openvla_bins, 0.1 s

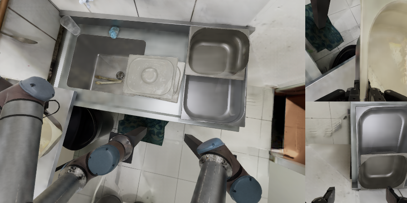R 457 -42 303, 12 -37 92, -99 -15 7, 88. L -562 61 623, -18 41 89, -62 65 -43, 14. Camera 752, -9 -11 -99

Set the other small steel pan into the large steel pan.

128 128 128 128 128 128 255 147 114 127 128 128 131 0
